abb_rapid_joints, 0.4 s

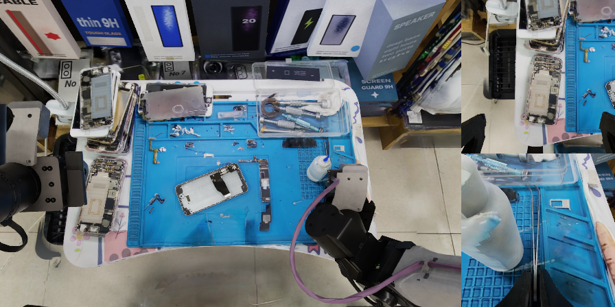R joints 53 94 18 24 41 40, 254 -151 16, 80 -1 -60, -2 -100 0, 6. L joints -6 58 60 -65 -4 -7, 230 297 211, 45 2 -89, 3 -100 0, 86. Camera 80 48 717, 33 -1 -94, -1 -100 0
T_ROB_R: MoveAbsJ [53.3,93.7,17.8,23.7,40.5,40.2], vmax, fine, tool0;
T_ROB_R: g_MoveTo 6.5;
T_ROB_L: MoveAbsJ [-6.1,57.6,59.9,-65.5,-3.7,-7.2], vmax, fine, tool0;
T_ROB_L: g_MoveTo 85.8;

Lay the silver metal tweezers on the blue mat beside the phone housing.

T_ROB_R: MoveAbsJ [54.0,88.9,18.6,17.1,40.6,40.6], vmax, fine, tool0;
T_ROB_R: g_MoveTo 0.6;
T_ROB_L: g_MoveTo 86.6;
